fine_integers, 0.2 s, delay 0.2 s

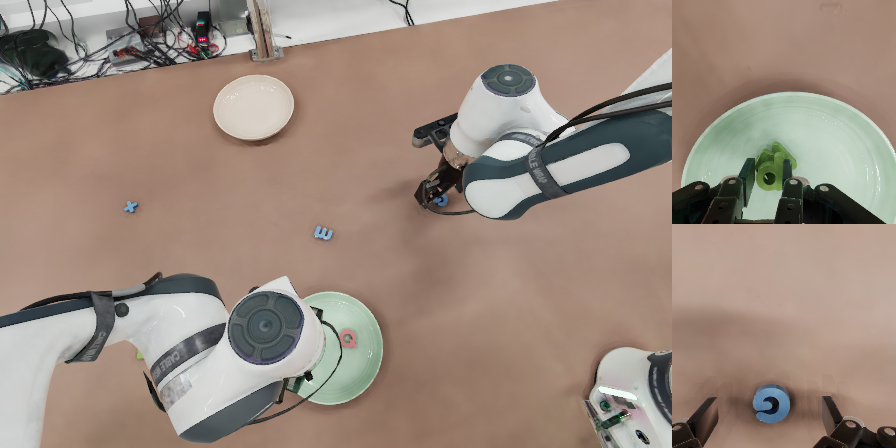R 449 -310 14, -1 0 -100, 22 -98 0, 84. L 194 40 49, 0 -1 -100, 87 -49 0, 23. Camera 141 1 747, 38 -8 -92, -22 -98 0
44939,-30976,1445,-31204,-3468,124,8375,19385,4042,4852,27108,15778,-101,2286

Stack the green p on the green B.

44938,-30978,1460,-31212,-3439,137,8373,19389,4302,4986,27119,15792,-103,1
